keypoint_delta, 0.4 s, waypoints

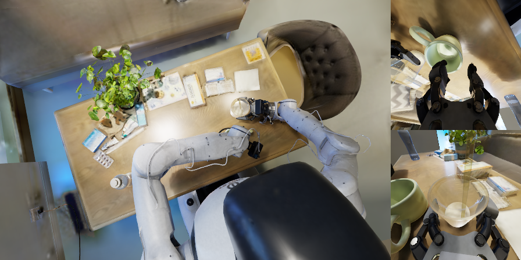R 207 1072 228, -99 11 6, 6 0 100, 92. L 164 1024 51, 9 100 1, -43 4 -90, 45. Camera 1136, 0 99 11, 100 0 0

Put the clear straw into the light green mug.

R500500500500500505500499496 L467483538589491511539479532
